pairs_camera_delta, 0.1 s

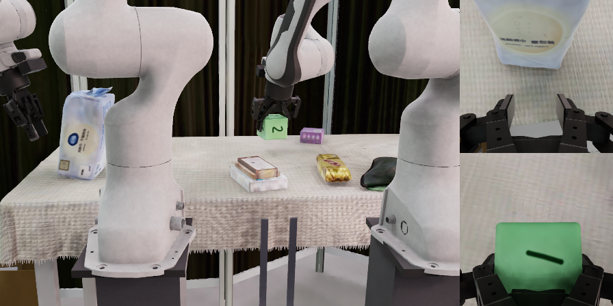R 121 -77 1425, -11 80 59, 96 -7 27, 64. L -471 -53 1213, 37 90 22, -4 26 -97, 43. Camera 375, 0 -97 -26

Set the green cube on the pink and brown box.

R: position x=+1 y=-1 z=+0 rotation rx=+0.1 ry=+0.1 rz=-0.1 grip=-40 | L: position x=+0 y=+0 z=+0 grip=-1
